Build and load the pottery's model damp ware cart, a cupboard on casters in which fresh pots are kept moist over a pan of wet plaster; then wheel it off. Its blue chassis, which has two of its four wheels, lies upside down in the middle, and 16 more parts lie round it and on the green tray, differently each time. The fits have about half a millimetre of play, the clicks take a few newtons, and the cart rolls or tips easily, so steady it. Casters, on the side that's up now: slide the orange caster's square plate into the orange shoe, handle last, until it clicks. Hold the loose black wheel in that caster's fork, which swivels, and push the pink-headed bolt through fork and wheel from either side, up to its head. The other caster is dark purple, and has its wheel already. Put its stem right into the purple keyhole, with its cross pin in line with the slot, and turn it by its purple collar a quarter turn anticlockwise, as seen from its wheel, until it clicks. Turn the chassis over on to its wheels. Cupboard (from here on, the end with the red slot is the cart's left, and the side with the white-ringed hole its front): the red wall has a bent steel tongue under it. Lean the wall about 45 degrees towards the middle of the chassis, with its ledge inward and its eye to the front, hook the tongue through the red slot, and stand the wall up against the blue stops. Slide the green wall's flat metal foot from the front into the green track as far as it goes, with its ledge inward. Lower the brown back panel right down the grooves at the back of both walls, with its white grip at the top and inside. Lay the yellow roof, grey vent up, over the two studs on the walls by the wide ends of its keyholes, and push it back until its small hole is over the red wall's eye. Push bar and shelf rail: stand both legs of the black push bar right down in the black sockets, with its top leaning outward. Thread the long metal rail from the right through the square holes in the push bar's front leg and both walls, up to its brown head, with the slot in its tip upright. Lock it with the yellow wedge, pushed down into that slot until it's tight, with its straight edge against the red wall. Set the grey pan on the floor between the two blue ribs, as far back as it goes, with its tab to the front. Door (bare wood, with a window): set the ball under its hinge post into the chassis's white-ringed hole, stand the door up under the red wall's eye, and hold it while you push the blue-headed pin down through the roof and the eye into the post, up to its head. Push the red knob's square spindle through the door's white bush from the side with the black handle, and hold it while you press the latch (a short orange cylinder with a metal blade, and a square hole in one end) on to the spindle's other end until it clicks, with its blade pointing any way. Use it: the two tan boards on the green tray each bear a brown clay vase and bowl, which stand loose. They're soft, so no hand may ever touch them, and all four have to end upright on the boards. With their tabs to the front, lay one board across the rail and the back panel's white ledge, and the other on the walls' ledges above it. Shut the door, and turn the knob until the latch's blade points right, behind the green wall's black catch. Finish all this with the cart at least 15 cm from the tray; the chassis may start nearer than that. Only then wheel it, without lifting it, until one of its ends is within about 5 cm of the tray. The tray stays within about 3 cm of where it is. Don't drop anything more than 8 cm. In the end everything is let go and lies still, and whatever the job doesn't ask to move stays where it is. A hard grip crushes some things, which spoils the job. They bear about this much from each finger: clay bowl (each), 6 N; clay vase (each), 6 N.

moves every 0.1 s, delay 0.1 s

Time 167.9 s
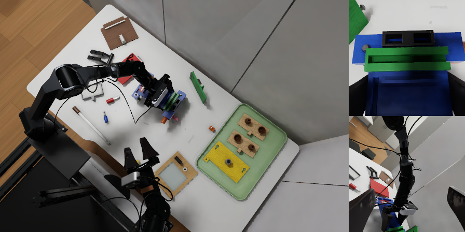C578 R464718273465501594561424523100 L490784328553577465445500417091

L502506498504500504490
L502503498503501503490
L502501498
L501501498
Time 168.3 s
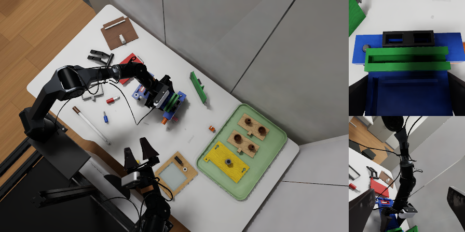C578 R464718273465501594561424523100 L490786328551580467445500416091

L501501498
L501501498
L501501498
L501501497
L500501497
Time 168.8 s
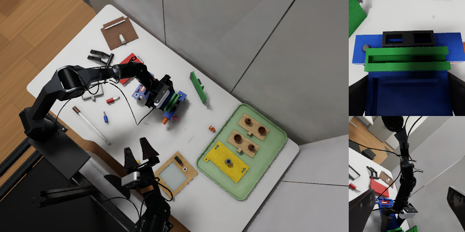C578 R464718273465501594561424523100 L491786328550580468446501416091

L500501497
L500501497
L500501497
L500501497
L500501497
L500501498
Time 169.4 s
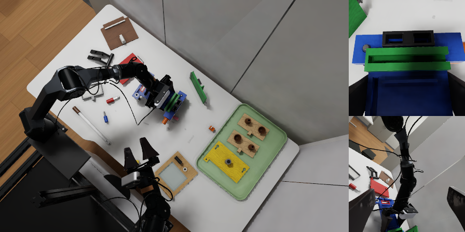C578 R464718273465501594561424523100 L491785328550580468446501416091

L499501499
hold
hold
hold
L499501500500500500514
